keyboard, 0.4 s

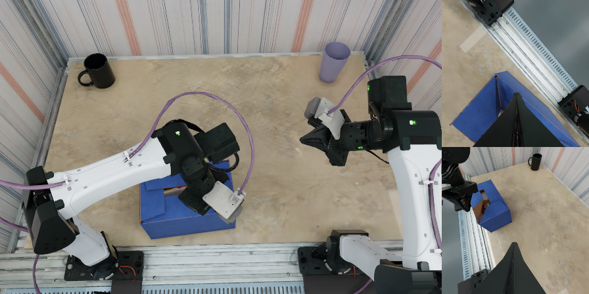R 181 630 374, -70 64 30, 39 1 92, 0. L -19 742 260, 28 93 -23, -63 0 -78, 0. Camera 936, -1 87 50, 100 1 0

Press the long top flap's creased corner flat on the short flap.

L> d10 f6 w27 q1
